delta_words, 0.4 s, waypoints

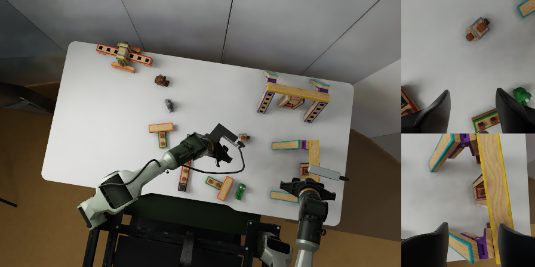R 343 1067 -45, 22 94 27, 96 -16 -22, 45. L 67 1165 78, 36 93 5, 76 -26 -59, 50. Camera 1295, 0 99 11, 100 0 0

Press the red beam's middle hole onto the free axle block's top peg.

R left 35 up 13 near 5 tipaway 11 cw 4 tipleft 8 open 1 L left 89 down 62 away 23 tipnear 7 ccw 21 tipleft 17 open 1
